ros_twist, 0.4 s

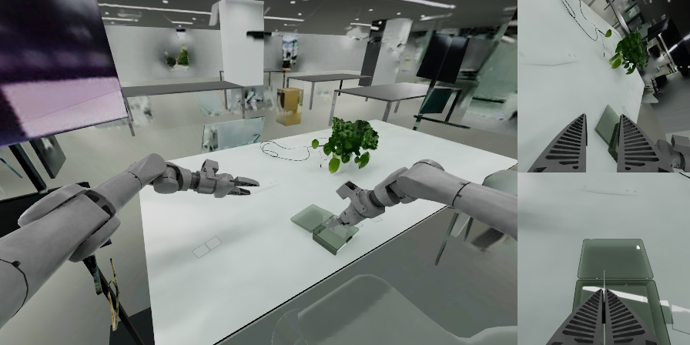R 658 -262 73, 41 34 -85, 63 -77 0, 1. L 749 48 189, 46 -77 -44, -23 -58 78, 56. Base. Camera 45 24 671, 87 -1 -50, -1 -100 0

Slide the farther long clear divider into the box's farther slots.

right_twist: {linear: {x: -0.001, y: -0.004, z: -0.008}, angular: {x: 0.00, y: 0.00, z: 0.00}}
right_gripper: {position: 0.000}
left_twist: {linear: {x: 0.000, y: 0.000, z: 0.000}, angular: {x: 0.00, y: 0.00, z: 0.00}}
left_gripper: {position: 0.057}
cmd_vel: {linear: {x: 0.000, y: 0.000}, angular: {z: 0.000}}
